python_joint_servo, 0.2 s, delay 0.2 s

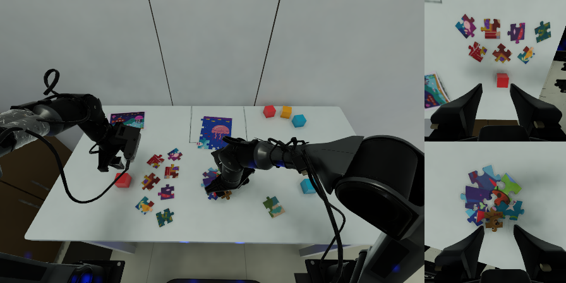R joints 47 112 -67 -3 47 24, 245 -51 35, 1 0 -100, 44 -90 0, 60. L joints -2 96 -66 -1 64 86, 310 288 127, -1 0 -100, -100 -2 1, 56. Camera 9 0 617, 60 1 -80, 0 -100 -1
right.servo_j([0.828, 1.958, -1.166, -0.052, 0.813, 0.415])
right.gripper.move(0.060)
left.servo_j([-0.030, 1.670, -1.157, -0.011, 1.121, 1.499])
left.gripper.move(0.056)

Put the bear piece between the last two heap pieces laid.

right.servo_j([0.845, 1.996, -1.235, -0.049, 0.843, 0.430])
right.gripper.move(0.059)
